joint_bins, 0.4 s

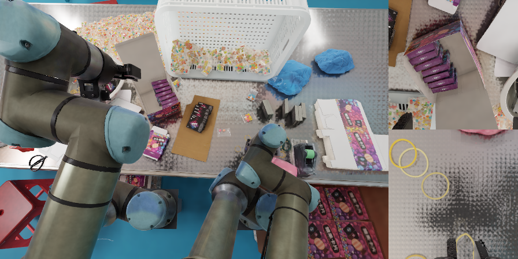R joints 57 -129 159 -120 -90 -118, 217 -185 40, 0 0 -100, -100 8 0, 18. L joints 74 -126 112 -103 -83 -15, 372 269 417, 46 1 -89, -2 100 0, 88. Camera 34 38 852, 37 2 -93, 1 -100 -2

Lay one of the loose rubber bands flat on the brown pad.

128 123 122 139 128 128 55 128 128 128 128 128 128 255
